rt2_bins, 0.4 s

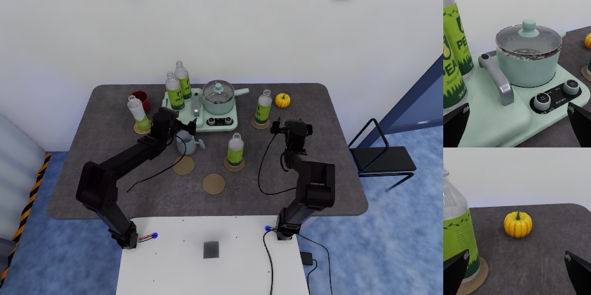R 440 -381 167, 96 -17 -23, -18 -98 0, 87. L 455 71 200, 82 -47 -34, -49 -87 1, 87. Camera -198 -42 977, 53 -3 -85, -5 -100 0

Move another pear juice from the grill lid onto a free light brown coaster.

0 128 128 128 128 128 128 0 192 173 145 127 127 166 1
